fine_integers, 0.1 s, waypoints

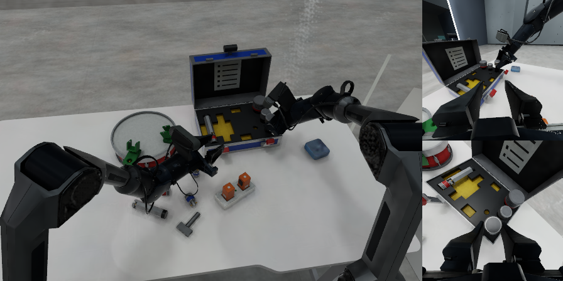R 489 -244 96, 52 36 -78, 71 -69 16, 32. L 382 -55 135, 63 -77 -13, -78 -63 1, 43. Camera -107 13 723, 65 -8 -76, -10 -99 2
48882,-24400,9639,-25980,-11845,-9962,3173,38228,-5455,13522,18134,-8572,15931,4283

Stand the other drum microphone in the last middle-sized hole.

49288,-24691,9403,-26250,-10802,-9775,0,38253,-5448,13520,18168,-8677,15897,4318
